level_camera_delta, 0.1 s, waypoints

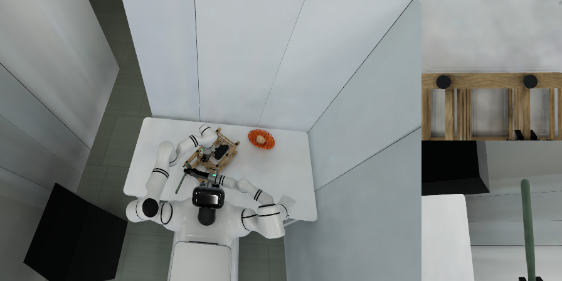R -113 1180 433, -93 21 31, -19 -98 6, 12. L -2 1260 535, -1 100 0, -64 0 -77, 9. Camera 1412, 1 88 47, 100 -2 0

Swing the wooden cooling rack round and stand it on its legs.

R499500500500500502488 L501499498499558500491
